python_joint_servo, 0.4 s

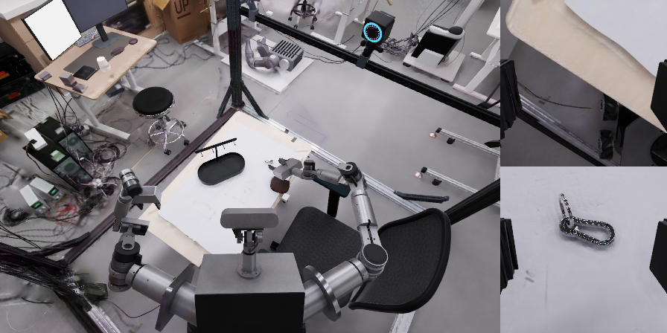R joints 30 59 -31 -49 43 6 68, 685 -176 53, 66 45 -60, 57 -82 1, 72. L joints 1 53 -85 -114 -61 148 -59, 351 453 213, 2 2 -100, 1 -100 -2, 72. Camera -152 10 1348, 53 -2 -84, -2 -100 1
right.servo_j([0.532, 1.023, -0.540, -0.854, 0.748, 0.104, 1.184])
right.gripper.move(0.072)
left.servo_j([0.014, 0.927, -1.481, -1.984, -1.060, 2.591, -1.023])
left.gripper.move(0.072)

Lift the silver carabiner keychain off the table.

right.servo_j([0.551, 1.105, -0.712, -0.748, 0.823, -0.021, 1.237])
right.gripper.move(0.059)
